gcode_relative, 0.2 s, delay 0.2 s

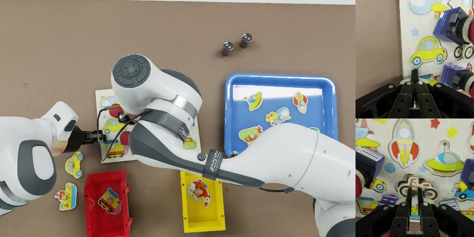R 528 82 38, -14 5 -99, 15 -99 -7, 12. L 482 208 19, 6 -44 -90, 10 -89 44, 1. Camera 423 -11 867, 14 0 -99, 0 -100 1

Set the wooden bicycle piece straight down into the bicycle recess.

T1 G91 G1 X0.0 Y-0.2 Z-3.1 A-0.2 B0.0 C-0.1 S0.0
T2 G91 G1 X0.0 Y0.0 Z0.0 A0.0 B0.0 C0.0 S0.2
